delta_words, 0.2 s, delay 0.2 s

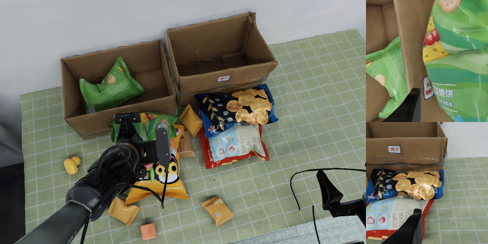R 335 576 154, -19 33 92, 98 1 20, 100. L -116 653 253, -2 82 58, 8 58 -81, 100. Camera 839, 0 91 42, 100 0 0

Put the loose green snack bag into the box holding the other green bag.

L left 2 down 39 away 31 tipaway 1
